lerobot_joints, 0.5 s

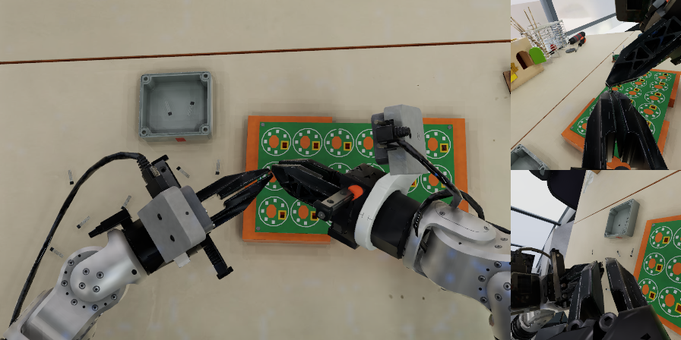R joints -32 -20 5 -7 75 59 -2, 318 11 113, 49 82 -30, 48 -54 -68, 8. L joints -26 51 -40 -1 -36 -15 -20, 312 35 106, 53 -84 -8, -83 -51 -20, 2. Camera 163 -12 690, 26 9 -96, 1 -100 -8
{"right_j1.pos": -31.9, "right_j2.pos": -20.3, "right_j3.pos": 5.1, "right_j4.pos": -7.2, "right_j5.pos": 75.2, "right_j6.pos": 58.8, "right_j7.pos": -2.2, "right_grip.pos": 10, "left_j1.pos": -26.4, "left_j2.pos": 50.9, "left_j3.pos": -39.9, "left_j4.pos": -1.3, "left_j5.pos": -36.3, "left_j6.pos": -14.7, "left_j7.pos": -20.3, "left_grip.pos": 2}

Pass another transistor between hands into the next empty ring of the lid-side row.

{"right_j1.pos": -32.0, "right_j2.pos": -20.4, "right_j3.pos": 5.1, "right_j4.pos": -7.2, "right_j5.pos": 75.5, "right_j6.pos": 58.8, "right_j7.pos": -2.2, "right_grip.pos": 0, "left_j1.pos": -26.4, "left_j2.pos": 50.9, "left_j3.pos": -39.9, "left_j4.pos": -1.3, "left_j5.pos": -36.3, "left_j6.pos": -14.7, "left_j7.pos": -20.3, "left_grip.pos": 0}
